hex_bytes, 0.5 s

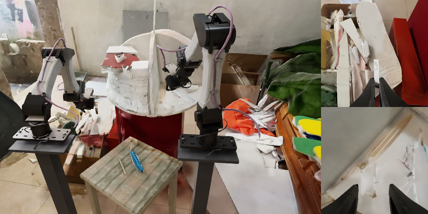R 51 500 1007, -35 77 53, 80 -4 59, 36. L -431 716 1189, 8 68 73, 100 -1 -10, 4. Camera 1158, 0 52 85, 100 0 0

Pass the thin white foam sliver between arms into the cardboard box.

86D9E297E6F071595F96B80C6E5B8CA267E3608FFF
